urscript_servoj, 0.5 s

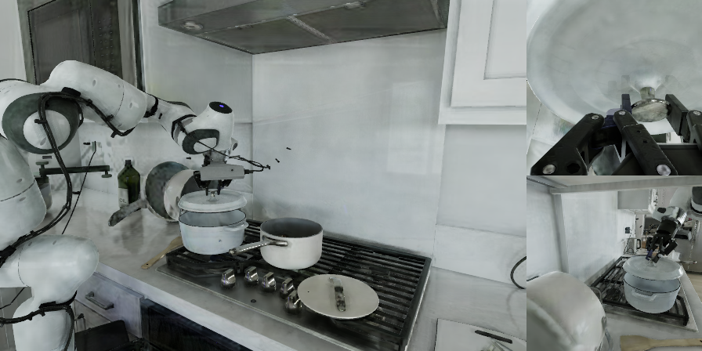R joints 61 -21 -45 -125 17 127 -68, 510 203 242, 14 51 -85, -96 27 0, 36. Camera 72 -816 489, 53 83 -17, 84 -54 0
servoj([1.0716, -0.3626, -0.7847, -2.1872, 0.2889, 2.2092, -1.1832])
rq_move(149)

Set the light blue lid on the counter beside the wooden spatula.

servoj([0.9629, -0.5709, -0.6709, -2.3877, 0.1653, 2.2382, -1.0893])
rq_move(254)
